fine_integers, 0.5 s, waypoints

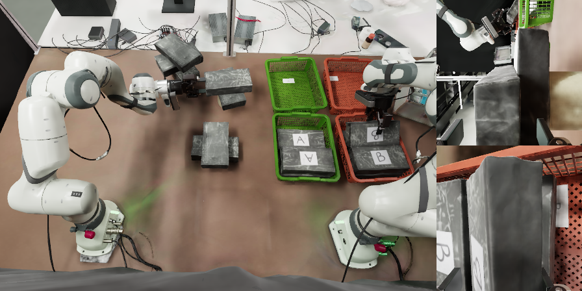R 417 -653 118, -54 -6 -84, 84 6 -54, 82. L 615 118 150, 13 -99 0, 0 0 -100, 80. Camera -171 12 1095, 44 3 -90, 4 -100 -1
41688,-65278,11810,-18355,-19883,5973,8199,61461,11825,14971,-1350,21565,-21545,7986

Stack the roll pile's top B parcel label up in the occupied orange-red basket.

41499,-65156,9519,-18953,-20482,5057,8797,62180,8007,14900,-1376,21579,-21518,8019
